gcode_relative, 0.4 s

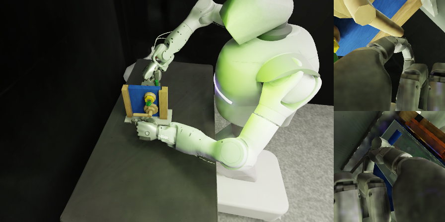R 497 -140 102, -16 40 -91, -99 -1 17, 0, tips -43 -88 190, -42 -92 190, -29 -73 101, -9 -76 96, 11 -84 87. L 552 68 81, 52 -77 -37, 84 55 3, 0, tips -37 93 187, -39 98 187, -23 80 98, -2 81 92, 15 86 84. Camera 364 727 826, 4 -70 -72, -100 -5 0

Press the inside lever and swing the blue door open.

T1 G91 G1 X17.8 Y4.9 Z5.7
